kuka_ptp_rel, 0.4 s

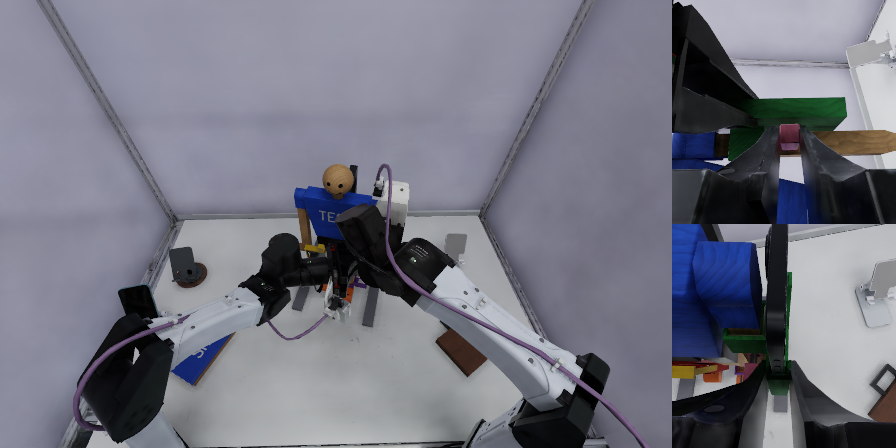R joints 45 90 98 -47 52 33, 360 -123 336, 90 -23 -38, -25 -97 -1, 16. L joints -38 100 67 31 47 86, 346 -91 295, 9 -100 -1, -8 1 -100, 13. Camera -79 -18 836, 69 -1 -72, -2 -100 0

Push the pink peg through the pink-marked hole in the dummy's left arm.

R: PTP_REL {A1 -0.11, A2 0.01, A3 -0.15, A4 0.36, A5 -0.01, A6 0.00}
R: GRIP(0.0)
L: PTP_REL {A1 0.40, A2 1.04, A3 1.50, A4 -0.82, A5 0.69, A6 0.38}
L: GRIP(0.0)
